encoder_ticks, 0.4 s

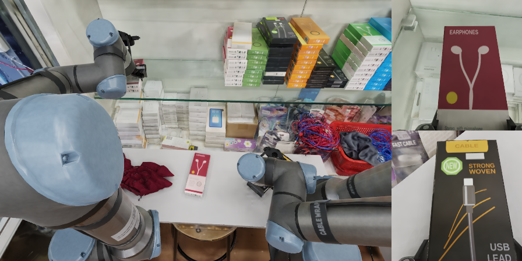R joints -20 -72 -158 -56 62 121, 295 -252 21, 35 -39 -85, -74 -67 0, 88. L joints -78 -86 -116 -35 87 4, 581 285 278, 54 7 -84, 13 -99 0, 66. Camera -119 -6 773, 66 4 -75, 4 -100 -2
1820,1230,252,1408,2757,3428,88,1164,1068,728,1648,3043,2094,66

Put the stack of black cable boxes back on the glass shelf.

1820,1228,255,1406,2758,3433,38,1164,1063,724,1658,3043,2094,88
